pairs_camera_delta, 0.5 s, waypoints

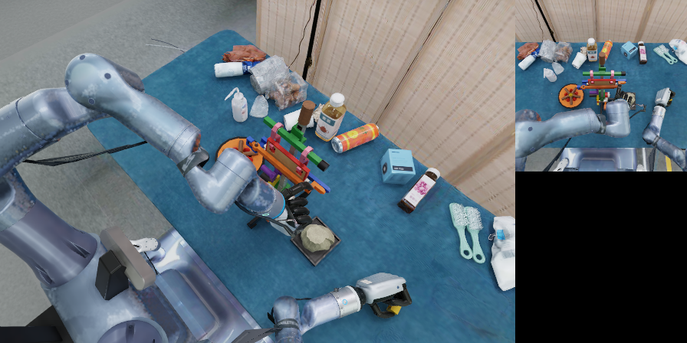R 351 352 756, 51 76 40, 70 -64 33, 21, tips -7 96 113, -21 117 142, -24 79 88, -41 80 80, -57 82 66. L 121 39 676, 70 -55 46, -10 56 82, 10, tips -1 99 113, 19 111 145, 19 78 80, 37 82 73, 54 83 64. Camera 850, 0 -46 -89

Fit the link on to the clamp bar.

R: position x=-10 y=-35 z=-38 rotation rx=-4.7 ry=+0.6 rz=-8.4 grip=-21 ring ring_x=+0 ring_y=+0 ring_z=+0 little little_x=+0 little_y=+0 little_z=+0 | L: position x=+0 y=+0 z=+0 rotation rx=+0.0 ry=+0.0 rz=+0.1 grip=-10 thumb thumb_x=+0 thumb_y=+0 thumb_z=+0
